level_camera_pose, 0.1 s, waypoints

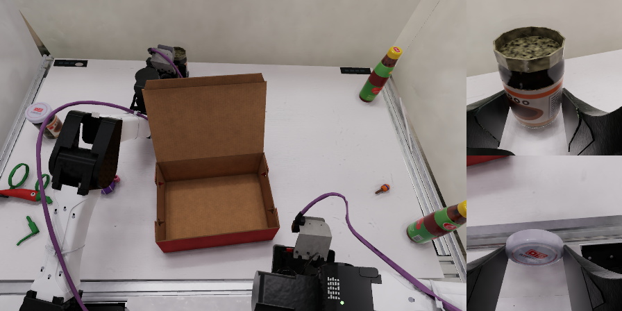R 146 637 77, 1 88 47, 100 3 -8, 62. L -149 646 684, 24 1 97, 97 0 -24, 60. Camera 702, 3 86 51, 100 -4 0
R537659269501588547600503492062 L463662421524501597597500476060

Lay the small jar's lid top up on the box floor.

R537652266502590543600502491022 L463665421524501597597500476018
